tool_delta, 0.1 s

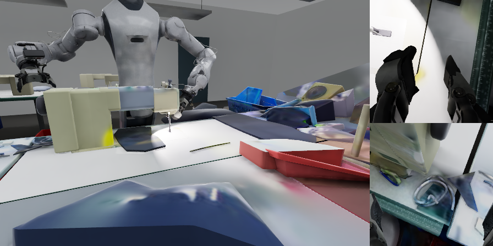R -615 78 819, 57 59 -57, -71 2 -70, 121. L -73 244 1013, -58 71 -39, -52 4 85, 30. Camera 308, 0 27 96, 100 0 0

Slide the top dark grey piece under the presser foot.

L522527519498485503499
